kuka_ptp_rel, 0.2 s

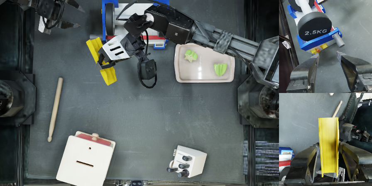R joints -25 24 -13 47 61 -167, 102 95 186, -43 57 -70, -40 57 72, 40. L joints 68 1 36 -62 56 132, 264 188 126, -10 -76 -64, -91 34 -26, 39. Camera -1 1 854, 3 -1 -100, 1 -100 1

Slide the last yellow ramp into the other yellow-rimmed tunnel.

R: GRIP(27.6)
L: PTP_REL {A1 -0.04, A2 -2.58, A3 -0.47, A4 1.49, A5 3.80, A6 4.51}
L: GRIP(40.2)
